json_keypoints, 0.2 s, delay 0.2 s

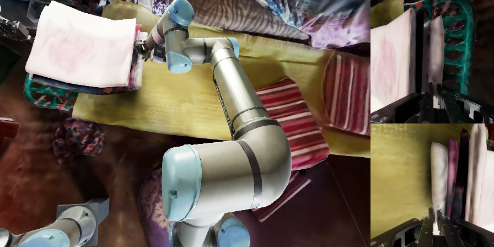R 696 19 115, 5 45 -89, 8 89 46, 9. L 736 462 131, -5 -45 -89, 8 89 -45, 9. Camera 278 -71 836, 17 -11 -98, -2 -99 11
{"right": {"points": [690.2, -35.7, 222.1, 695.1, 5.9, 108.7, 697.4, 31.7, 122.0]}, "left": {"points": [742.2, 515.8, 238.3, 737.3, 475.0, 124.7, 735.0, 449.0, 137.9]}}

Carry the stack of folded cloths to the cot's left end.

{"right": {"points": [689.3, -47.5, 191.8, 694.3, 5.8, 84.0, 696.0, 22.8, 94.3]}, "left": {"points": [743.0, 530.9, 208.5, 737.4, 478.3, 100.4, 735.8, 461.2, 110.6]}}
